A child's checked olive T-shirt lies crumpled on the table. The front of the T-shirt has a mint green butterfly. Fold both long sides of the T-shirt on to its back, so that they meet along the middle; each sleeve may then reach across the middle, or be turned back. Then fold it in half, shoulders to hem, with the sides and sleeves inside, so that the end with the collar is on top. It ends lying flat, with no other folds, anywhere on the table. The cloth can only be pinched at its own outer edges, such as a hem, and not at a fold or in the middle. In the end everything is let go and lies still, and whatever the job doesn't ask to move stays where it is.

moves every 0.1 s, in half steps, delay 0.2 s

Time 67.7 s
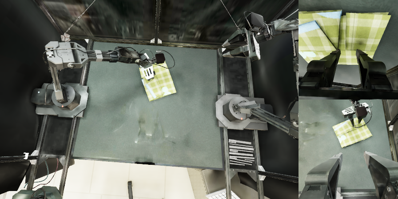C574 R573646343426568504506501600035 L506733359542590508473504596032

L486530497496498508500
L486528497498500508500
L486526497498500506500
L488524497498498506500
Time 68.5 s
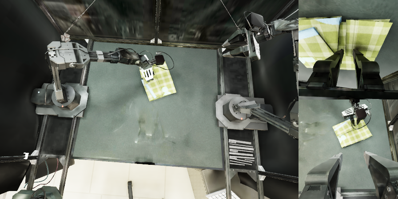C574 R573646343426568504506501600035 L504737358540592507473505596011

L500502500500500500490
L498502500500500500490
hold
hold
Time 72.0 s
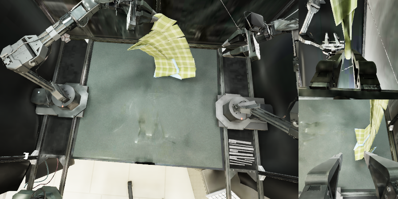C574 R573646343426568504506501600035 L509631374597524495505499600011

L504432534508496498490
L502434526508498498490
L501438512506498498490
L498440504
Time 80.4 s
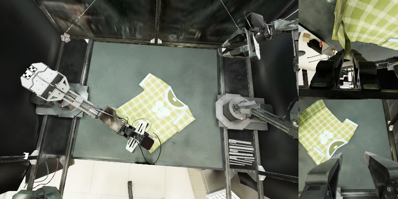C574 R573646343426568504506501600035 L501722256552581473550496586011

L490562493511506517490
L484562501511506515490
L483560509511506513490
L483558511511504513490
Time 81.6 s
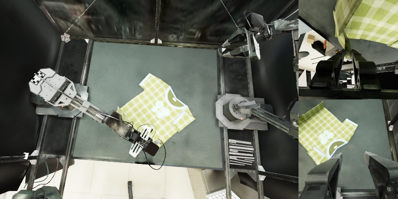C574 R573646343426568504506501600035 L503723252550582471552499586011

L481558513511504511490
L481558513513504511490
L483556513513504511490
L481558513513504513490
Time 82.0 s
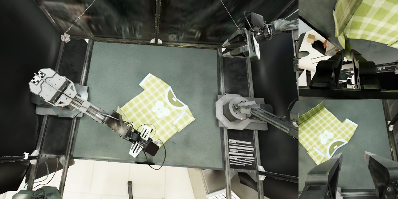C574 R573646343426568504506501600035 L504723252550582471552499586011

L500500500500500500490
L500500500
L496510504
L496510504
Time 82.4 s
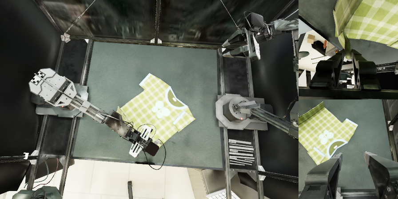C574 R573646343426568504506501600035 L503723251550582471552499586011

L496510504
L496510504
L498510504
L498510504
L500508506498504508490
L505508512493506512490
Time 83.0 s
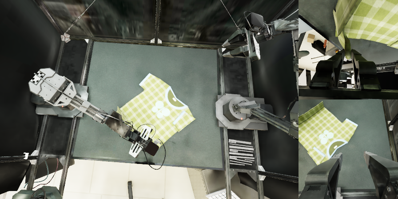C574 R573646343426568504506501600035 L503723252550582471552499586011

L519506523478510527490
L532506532466512536490
L540510536458512543490
L542514532458512543490
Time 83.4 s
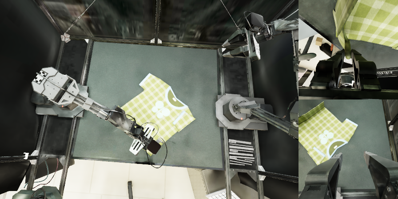C574 R573646343426568504506501600035 L504724254535585460560513579011

L533510520466512532490
L525508513475510522490
L518498501487506511526
L512494497492502502526
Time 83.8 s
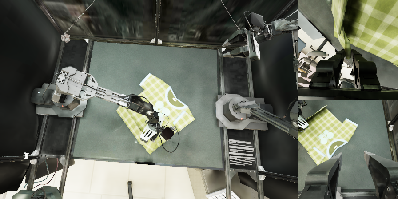C574 R573646343426568504506501600035 L508728260513580442559541570011

L512488495496500498519
L510490495
L510488495
L512488497
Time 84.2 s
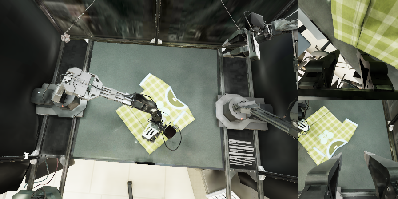C574 R573646343426568504506501600035 L509729260510580440559544568036

L508492498
L504496498
hold
hold
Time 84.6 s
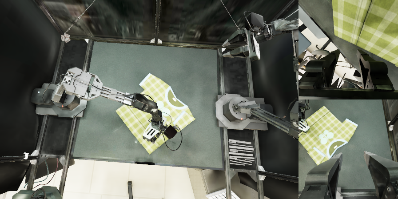C574 R573646343426568504506501600035 L510728259511579439559544568036

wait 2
R500502498 L500486508502500498500
L501472516506500494500
R497500486 L484446537511496489500
R496500474 L467422554515494485500
R493502452 L432414572517488483500
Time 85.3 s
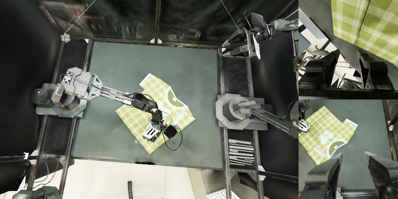C574 R573646343426568504507501600035 L509725261512580442560541569036

R488502433 L405420584517484483500
R485502417 L383428591517482485500
R485502411 L371440592515480487500
R484504407 L365448592515478489500
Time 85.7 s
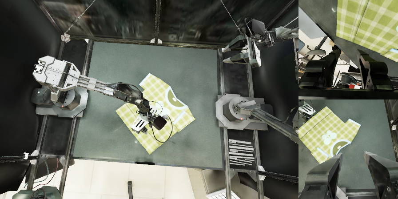C574 R572646333426567505508501600035 L495710274525584451558527577036

R484504409 L363454592517478489500
R486506409 L361456591517478491500
R487506415 L363460590518480493500
R491504442504494498500 L410482562512488497500
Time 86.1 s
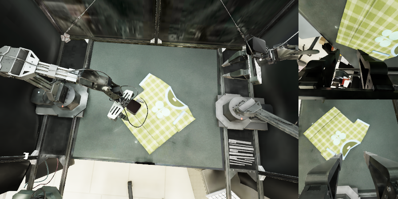C574 R570646317426568505509502600035 L472698290538585463549516586036

R491504452506494498500 L410486562512486499500
R494502474506502500500 L436500540508490504500
R491500452506496500500 L417486553512486499500
R490500465506498502500 L442498540510490503500
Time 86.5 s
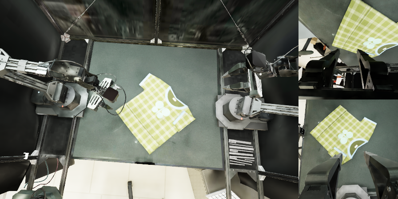C574 R569646306427568504507502600035 L456691300545585471542508590036

R487500455508496502500 L431492548510488501500
R485500455508500502500 L419490555510486503500
R485500455508496500500 L429490550508486502500
R488500467508498502500 L446500539508490506500
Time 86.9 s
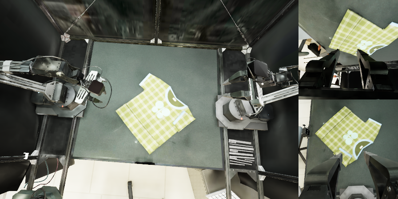C574 R568646299426568504508503600035 L444686308549584479537501593036

R490498493506504502500 L473512520504496508500
R492494496 L489518509502498508500
R492494502 L496520506502498508500
R492492502 L500520502500498508500
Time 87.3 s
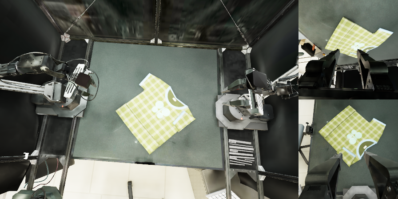C574 R567647294427568504506501600035 L437683312551584484533499594036

R492494502 L500520502500498508500
R492492502 L500520502500500508500
R496494502 L500516500500500506500
R496494500 L502510500
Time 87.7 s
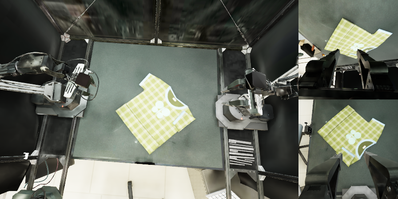C574 R566647295427568505507500600035 L437685313550585484532499595036

R498496500 L502504500
hold
hold
hold
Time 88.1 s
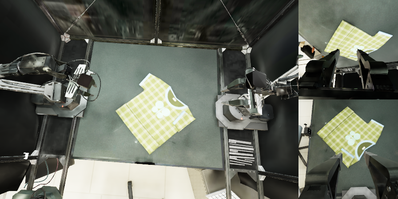C574 R566646295426567506507500600035 L437686313548586484532499595036

hold
R492512494500502500500 L504506500500502500500
R483524489500506498500 L510512497500504500500
R466556476502514494500 L522524495500510498500
R452582465503520490500 L532534492500516498500
R437608454503526488500 L540546494500520498500
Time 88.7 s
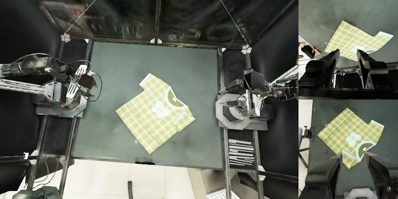C574 R563649293427567508513502599035 L439688312548586483535499594036

R429624448503532488500 L548552493500520498500
R423630449503534488500 L550556491498520496500
R423632447503532486500 L552554491498522496500
R425628450503532486500 L552554493498522496500
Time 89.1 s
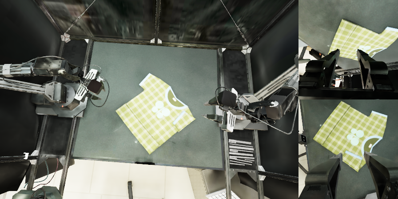C574 R550668283434572522532501595035 L447697310546586477548498588036

R425626454501534488500 L552554491498522496500
R423618455499536490500 L552554491498520496500
R419614455498538492500 L552554491498520496500
R419610455496538492500 L552552491498520496500
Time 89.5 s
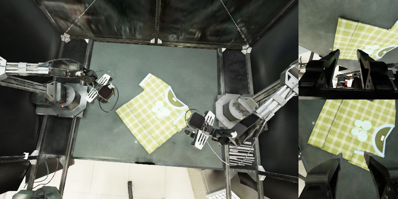C574 R536693272447577534551496586035 L456708309543585469561498579036

R419608455496538492500 L552548491496520494500
R425602460494534492500 L554548493496518494505
R432594464494530494500 L556546497498514492505
R447576477494524498500 L550542497498508494500
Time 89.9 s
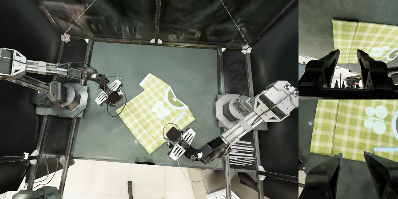C574 R522715262460581543568494574035 L463720306538585462572499569038

R457556485496516500500 L544536499498504494500
R472528496496510502500 L532524500498502494500
R482510499496506502500 L526510498500500494500
R488490505496504504500 L518498501
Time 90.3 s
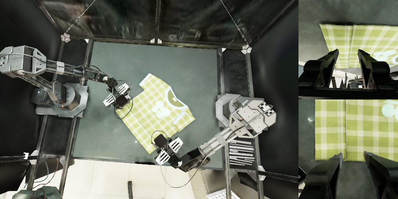C574 R515730257467582546574493567035 L469730306536584460576499565040

R492482506 L514490499
R494476508 L510484499500502494500
R495476510 L510484497498502494500
R495476510 L510484497500502494500
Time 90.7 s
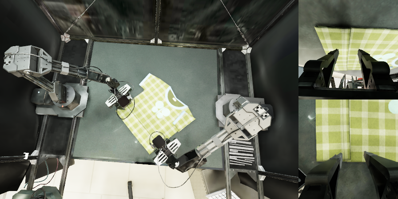C574 R514732257467583545574493567035 L470731306537584461575498567040

R495476510 L510484499
R496478508 L508484500
R498478504 L504488500
R500484500 L504492498
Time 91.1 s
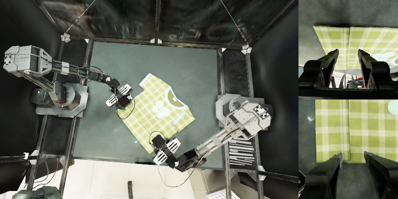C574 R513731258467583545575494566035 L471730306538584460575497566040

R500490502 L500496500
hold
hold
hold
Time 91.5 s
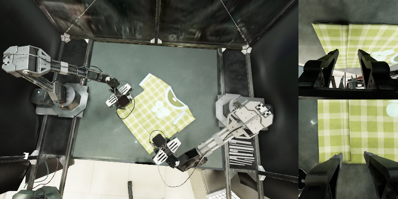C574 R513729258466583545575496566035 L472729306539583460575497566040

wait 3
R496512500496500496500 L496512500
R488524501494500492500 L490520501
R484534503491500491500 L486530499
R482540501489502489500 L480538499
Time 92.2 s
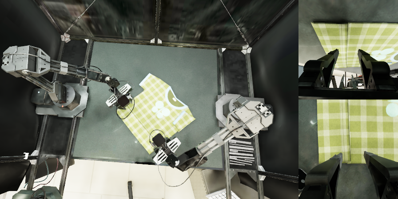C574 R513730258467584544575495566035 L472729306540582460576495565040

R486538497492500492500 L482538499498498506500
R492536496 L486538501498498506500
R496538494 L488540503498498504500
R500544494 L488544503498496504500
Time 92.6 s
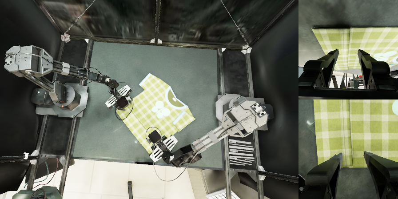C574 R510734259471587540576496565035 L471734305540582460576495564040

R502538496 L488536505498496506500
R502532498 L486528503498496506500
R504524500 L488520503498496506500
R504520500 L488516503498496506500
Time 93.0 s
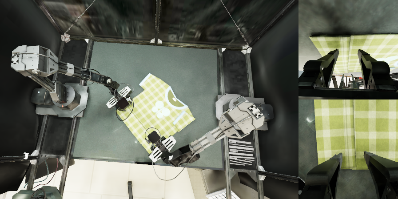C574 R510738258470587539575497565035 L471738305540582460576494565040

R504518500 L488514503
R504518500 L488512503
R504518500 L488512503
R504512500 L488512503
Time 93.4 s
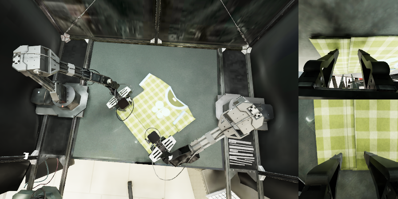C574 R510739258471587539575496566035 L471738306540582460576495565040

R504508500502500498464 L490510501498500504460
R502508500502500498464 L492506500500500502460
R504508500502500498478 L498504504500498500475
R500506496500500500489 L496504496500502502490
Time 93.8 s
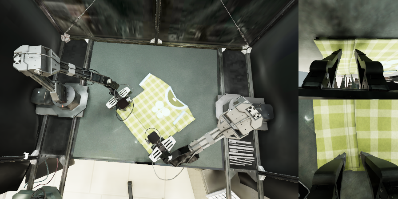C574 R510739259471587540576495565012 L470739306540583460575496566012

R500506498500500500489 L496504496500502500490
R500504498498500500489 L498502496500502500490
R500504498 L498502496
R500504496
